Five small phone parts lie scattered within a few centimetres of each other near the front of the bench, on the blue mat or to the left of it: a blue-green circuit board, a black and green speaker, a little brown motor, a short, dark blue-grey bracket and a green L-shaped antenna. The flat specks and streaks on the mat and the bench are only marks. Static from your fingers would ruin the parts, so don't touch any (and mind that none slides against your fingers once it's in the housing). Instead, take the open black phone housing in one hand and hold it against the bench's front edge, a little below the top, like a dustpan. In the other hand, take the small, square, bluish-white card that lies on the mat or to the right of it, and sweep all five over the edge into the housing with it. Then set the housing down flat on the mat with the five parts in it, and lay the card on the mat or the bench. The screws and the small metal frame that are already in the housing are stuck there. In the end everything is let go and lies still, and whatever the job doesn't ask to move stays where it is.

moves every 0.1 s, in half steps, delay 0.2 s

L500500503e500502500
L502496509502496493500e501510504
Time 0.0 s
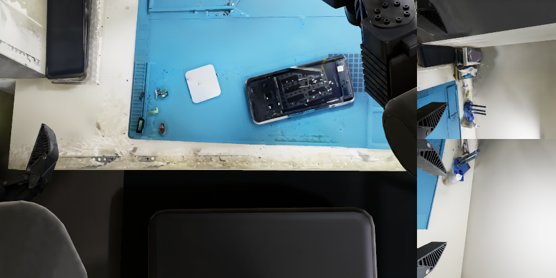C575 R510662332494559581599497510108e530653214 L392662281516526595598501483109e377610143

L504492519505492486500e499522508
L510492530507490480500e497536517
L514490539508490474500e497546522
L517490547508488467500e497554530
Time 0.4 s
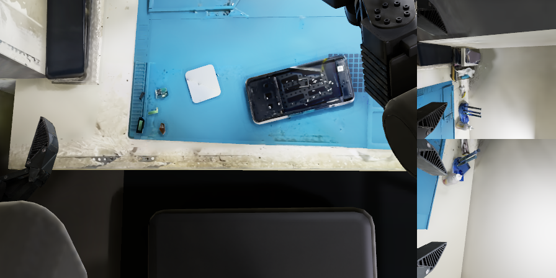C575 R510662332494559581599497510108e530653214 L393661284513522597599493488109e377614144

L523490555507486462500e497562537
L532492561506488458500e496568545
L542494563504490455500e495572554
L554500567500492453500e495574564
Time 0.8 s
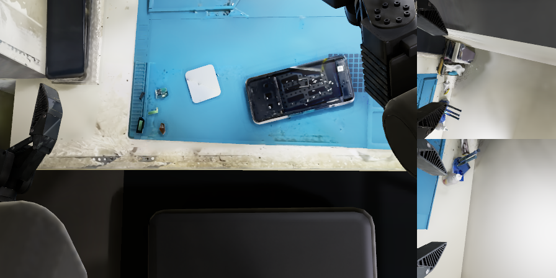C575 R510662332494559581599497510108e530653214 L397659297508515599593462499109e377627153

L568502569499496451500e496576572
L586504569496502451500e495574584
L601506569489506451500e493570592
L618508565484512455500e493566602
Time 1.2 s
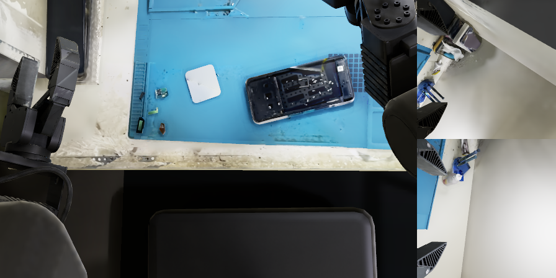C575 R510662332494559581599497510108e530653214 L412661310510517598572431504109e376642168

L633508556482518459500e494558609
L645514545477522465500e493548615
L651516530474528472500e492540620
L653518516473532480500e490528624
